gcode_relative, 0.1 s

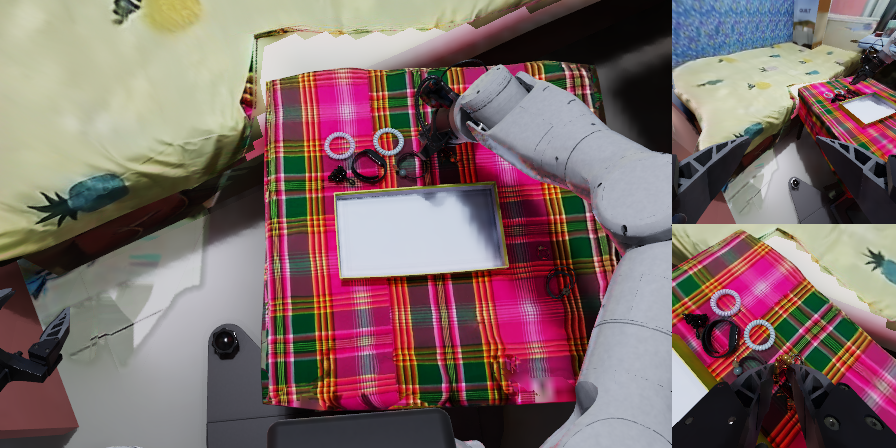R 546 -187 67, 29 26 -92, 69 -72 2, 18. L 256 403 261, 75 -33 -57, -38 -92 3, 79. Camera 86 14 1169, 27 -2 -96, -8 -100 0

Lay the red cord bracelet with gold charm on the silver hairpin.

T1 G91 G1 X2.1 Y2.1 Z-0.2 A0.0 B-0.1 C-0.2 S0.0
